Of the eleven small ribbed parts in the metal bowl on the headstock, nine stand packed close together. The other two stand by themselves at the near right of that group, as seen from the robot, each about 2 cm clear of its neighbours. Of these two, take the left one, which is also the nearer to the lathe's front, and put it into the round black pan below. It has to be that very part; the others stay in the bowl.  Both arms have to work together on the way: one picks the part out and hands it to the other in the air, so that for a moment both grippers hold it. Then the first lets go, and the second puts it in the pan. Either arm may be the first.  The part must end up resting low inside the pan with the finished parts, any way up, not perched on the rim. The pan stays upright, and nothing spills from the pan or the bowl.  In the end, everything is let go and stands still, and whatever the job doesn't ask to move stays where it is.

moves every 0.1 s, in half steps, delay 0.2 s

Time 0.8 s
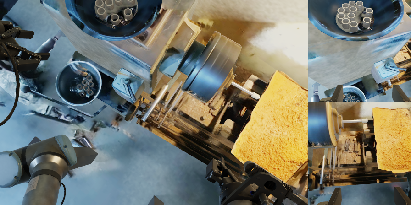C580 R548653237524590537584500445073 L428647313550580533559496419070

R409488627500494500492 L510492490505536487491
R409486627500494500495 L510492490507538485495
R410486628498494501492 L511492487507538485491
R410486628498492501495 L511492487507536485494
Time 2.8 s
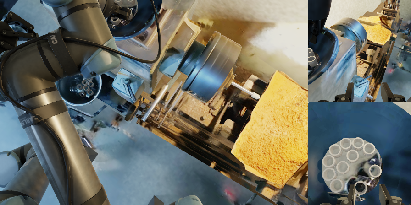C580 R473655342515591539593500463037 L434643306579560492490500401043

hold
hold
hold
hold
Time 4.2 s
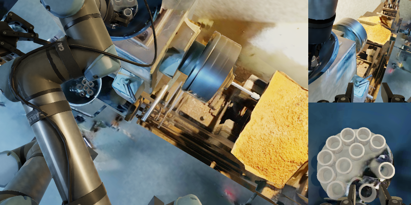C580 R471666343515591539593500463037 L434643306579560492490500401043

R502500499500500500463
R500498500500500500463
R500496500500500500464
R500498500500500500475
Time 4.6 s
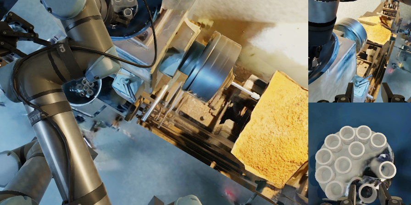C580 R471668343515591539593500463031 L434643306579560492490500401043

R500500500500500500475
R500500500500500500476
hold
R500484500
R500470500
R497446495502498503490
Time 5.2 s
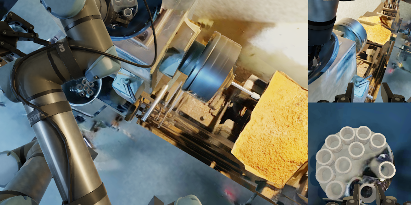C580 R471667343515591538593500463025 L434643306579560492490500401043

R495436489502498506490
R487426478505494521490
R483422470508492531490
R477432457512490541490
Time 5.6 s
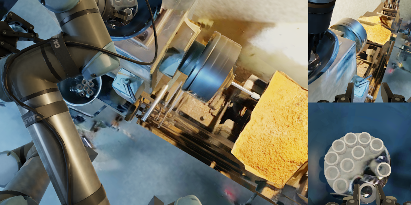C580 R470658342512591539593503465025 L434643306579560492490500401043

R472440451511490539490
R467456440511488539490
R465466437511488539490
R460482430512488541490
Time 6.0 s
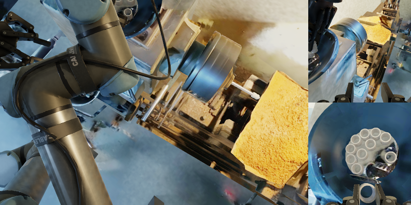C580 R465647335488589545592527471025 L434643306579560492490500401043

R460488430510490542490
R462500429509490540490
R463506431509490540490
R462514434510490537490
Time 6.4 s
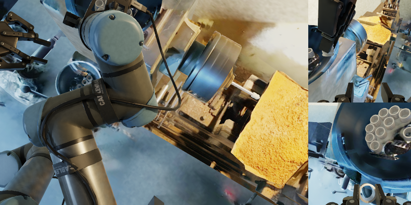C580 R458644323463579548584551480025 L434643306579560492490500401043

R464516435510490537490
R470516445508492531490
R476514453508492529490
R485510469506496518490
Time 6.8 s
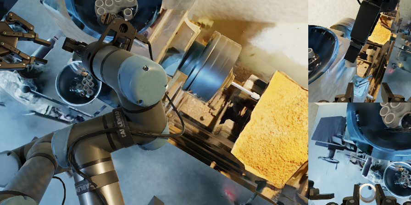C580 R450647311442565549570570488025 L434643306579560492490500401043

R491508477505496514490
R497500490
R498498494
hold
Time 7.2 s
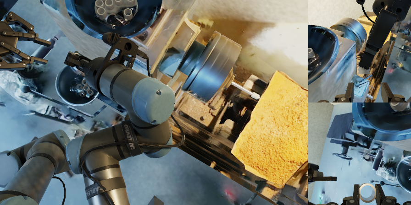C580 R447650305433556549561579493025 L434643306579560492490500401043

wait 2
L517514500
L533526498
L545534495
L543532494
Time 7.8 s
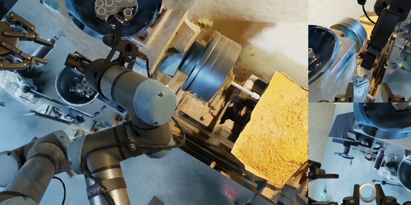C580 R447649305433556549561579493025 L435644306579560492489500401043

L538528495
L532526497
L525520497
L522516497
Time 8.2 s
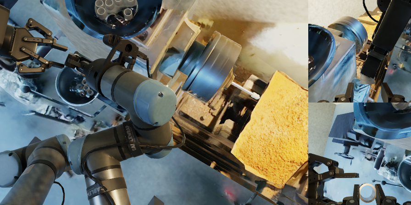C580 R447649305433556549561579493025 L443650305579560492489500401043

L516510498
L512508499
L504504499500500500460
L502502499500500500460
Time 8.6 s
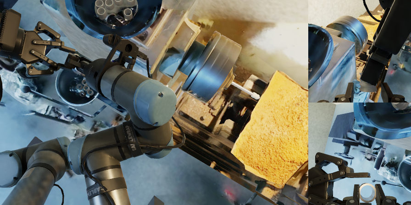C580 R447649305433556549561579493025 L446652305579560492489500401043

L500500500500500500460
L500500500500500500473
L500500500500500500475
L500500500500500500475
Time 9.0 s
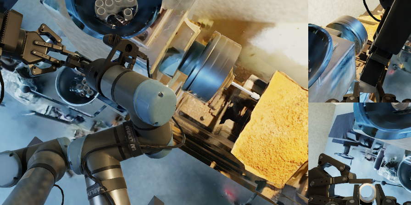C580 R448649305433556549561579493025 L447653305579560491489500401025

R500500500500500500519 L500500500500500500475
R500502500500500500519
R498502501500500500519
R498502501500500500513
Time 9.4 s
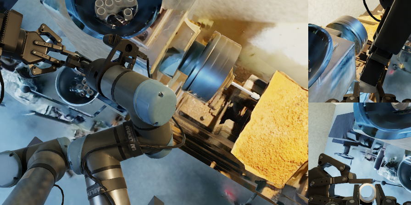C580 R448649305433556549561579493031 L447653305579560491489500401025

R508496494 L485512503
R518488487 L471524504
R534482476 L444550508503500508490
R542482470 L428566510506498518490
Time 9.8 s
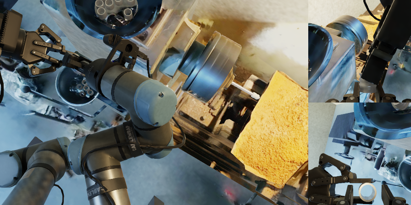C580 R449648304433555549561579493043 L444654305579560491489500401025

R557482459 L413594516509498530490
R566482451 L407608517510496535490
R580486440 L413626523511496539490
R587490436 L420630525511496539490
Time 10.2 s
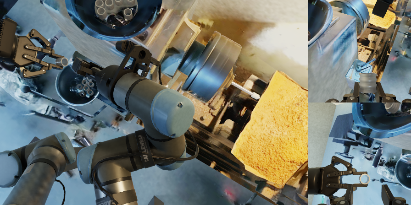C580 R456645298433556549561579493043 L432667307571570495490503401025

R591494435499500498511 L435638526511496539490
R588498437499500498511 L443642526511496539490
R578502444500500500522 L455646527511496539490
R569504448500500500512 L461648528511496539490
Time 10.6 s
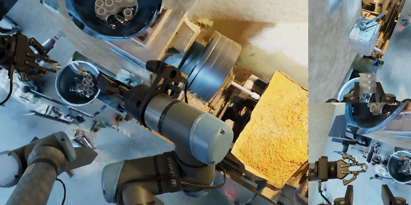C580 R472642287433556549561579493049 L418691312552585502491507401025

R554504459500500500522 L470648527512496538490
R547504466499500498512 L471650525511496539490
R533506477500500500522 L476650525511498539490
R526504481500500500514 L477652523510496537490
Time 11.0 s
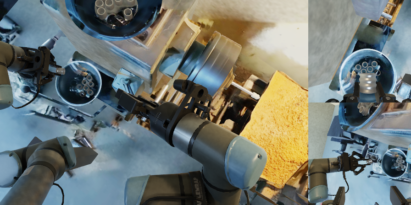C580 R484642278433556549561579493070 L411718317529595510491513401025

R513504491500500500510 L482648523509498530490
R505502497 L483646522506498523490
R500504500 L487626517501500512490
L489608513
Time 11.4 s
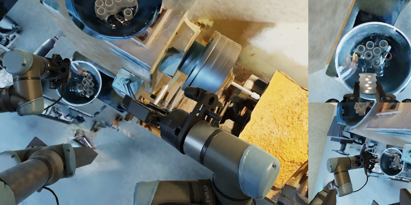C580 R488642275433556549561579493088 L407745322507598517489517402025

L493572507
L495552506
L498524501
L500510500
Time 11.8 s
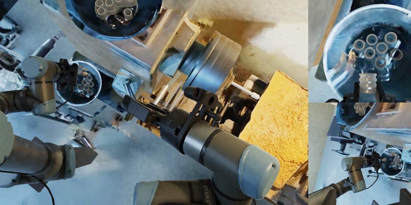C580 R488642275433556549561579493088 L405762325504599517489517402025

L499500498
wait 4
L496520505
L492542513
L489560515
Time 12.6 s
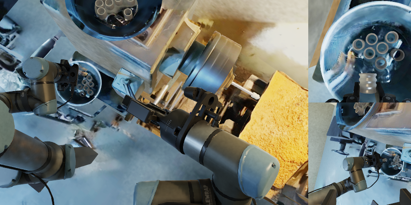C580 R488643275433556549561579493088 L405765325504599516489517402025

L489560515
L493556510
L496554508
L498546504
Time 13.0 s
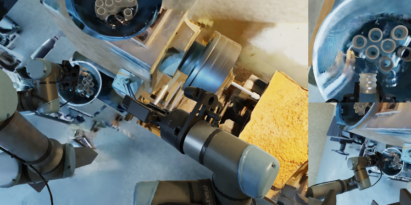C580 R488643275433556549561579493088 L403774328504599516489517402025

L498540501
L500530500
L500526500
L500518500
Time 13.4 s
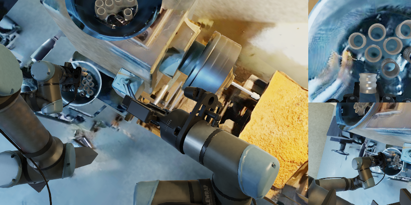C580 R488643275433556549561579493088 L403782328504599516489517402025

L500514500
L501506502
hold
hold
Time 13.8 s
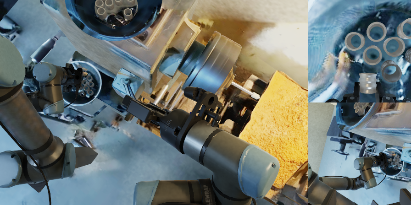C580 R488643275433556549561579493088 L403785328504599516489517402025

hold
hold
L500500500500500500514
L500500500500500500511
L499498498500500500511
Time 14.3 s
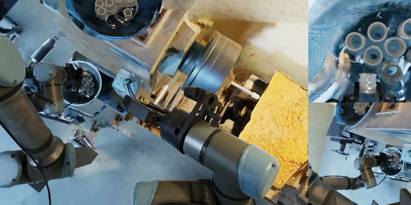C580 R488643275433556549561579493088 L403785328504599516489517402025

L500496500500500500506
L499478498
L500460500
L502432496
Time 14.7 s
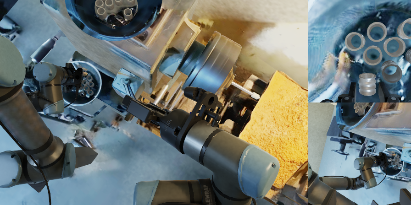C580 R488643275433556549561579493088 L403785328504599516489517402036

L505416494
L510398486503500500517
L512392482503498500517
L513402481500498500534
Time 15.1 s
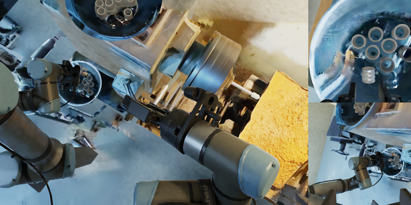C580 R488643275433556549561579493088 L403773327504599516489517402036

L511414485500500500521
L507440490500500500534
L506454491501500502522
L502478496500500500517
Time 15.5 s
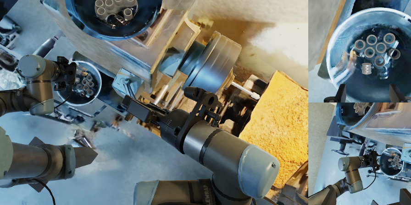C580 R488643275433556549561579493088 L405756324504599517489517402068

L502488499500500500505
hold
hold
hold
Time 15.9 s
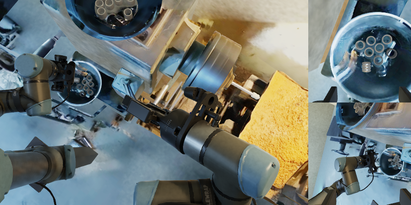C580 R488643275433556549561579493088 L406752323504599517490517402087

hold
hold
hold
hold
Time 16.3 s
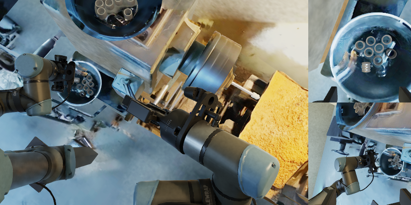C580 R488643275433556549561579493088 L406752323504599517490517402087

hold
hold
hold
hold
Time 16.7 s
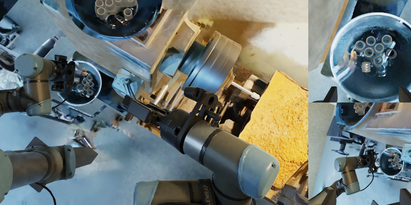C580 R488643275433556549561579493088 L406752323504599517490517402087

hold
hold
hold
hold
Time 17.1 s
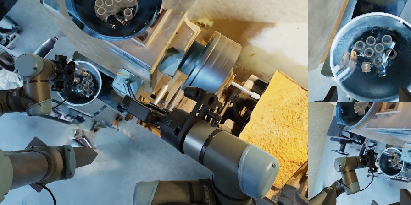C580 R488643275433556549561579493088 L406752323504599517490517402087

done
